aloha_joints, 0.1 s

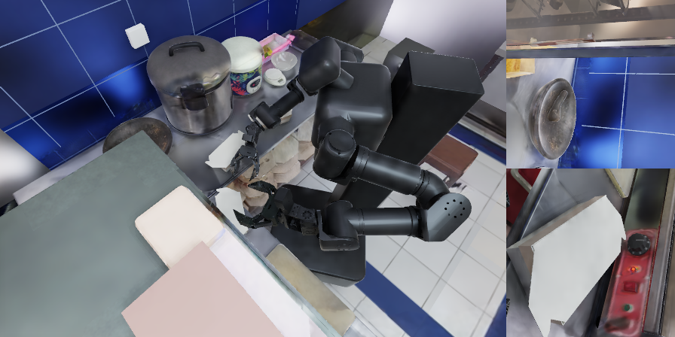R joints -20 -32 57 -98 -15 13 35, 324 102 84, 6 88 -47, 100 -6 0, 78. L joints 82 8 59 -158 55 5 -25, 268 334 395, 94 -25 -24, -26 -97 3, 95. Camera 121 708 1194, 12 -52 -84, -97 -23 0
[1.437, 0.146, 1.023, -2.762, 0.962, 0.088, -0.436, 1.00, -0.346, -0.551, 0.991, -1.704, -0.254, 0.222, 0.603, 0.82]

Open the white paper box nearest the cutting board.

[1.437, 0.146, 1.023, -2.762, 0.962, 0.088, -0.436, 1.00, -0.352, -0.516, 1.001, -1.661, -0.244, 0.204, 0.602, 0.37]
